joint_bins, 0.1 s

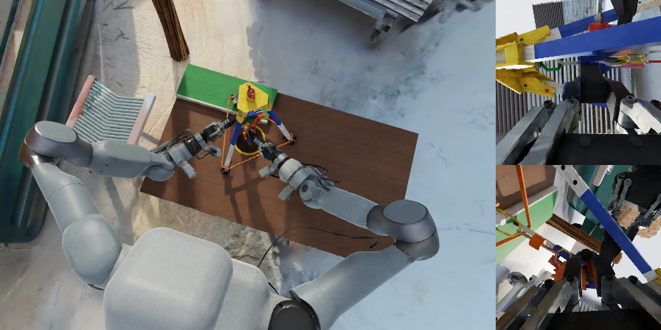R joints -157 -51 69 97 -37 -25 37, 490 21 381, 47 87 -15, -41 37 83, 13. L joints -10 -37 101 -101 12 22 -56, 518 88 417, 78 -62 7, 11 2 -99, 24. Camera 115 -83 1541, 23 7 -97, 30 -95 0

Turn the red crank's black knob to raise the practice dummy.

128 128 128 128 128 128 129 85 128 128 128 128 128 128 128 0
